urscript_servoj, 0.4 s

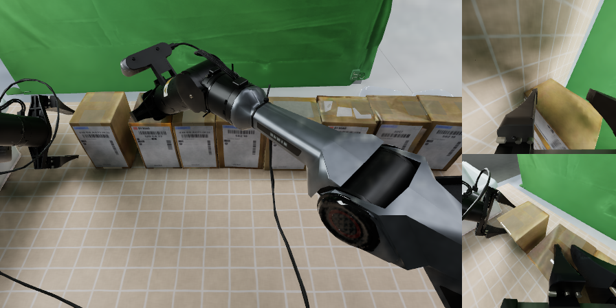R joints 41 139 -131 0 34 0, 482 164 152, 57 56 -60, 69 -72 -1, 23. L joints 23 112 -68 -65 33 -14, 468 368 80, 64 -25 -72, 75 5 65, 92. Camera 14 1 519, 67 2 -75, 0 -100 -2
servoj([0.7189, 2.4247, -2.2933, 0.0087, 0.5889, 0.0075]) # right
rq_move(197) # right
servoj([0.3930, 1.9497, -1.1818, -1.1299, 0.5692, -0.2512]) # left
rq_move(21) # left

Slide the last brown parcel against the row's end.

rq_move(200) # right
servoj([0.3973, 2.0389, -1.2307, -1.1916, 0.6405, -0.2052]) # left
rq_move(24) # left
